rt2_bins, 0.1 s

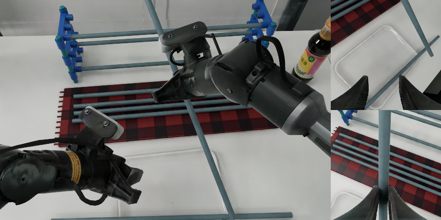R 368 -37 260, 54 27 -80, 43 -90 -1, 12. L 206 69 214, 30 -54 -78, -64 -73 26, 40. Camera 11 12 717, 54 -3 -84, -3 -100 1

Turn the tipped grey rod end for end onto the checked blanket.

0 132 131 120 114 127 146 255 125 136 123 138 126 117 153
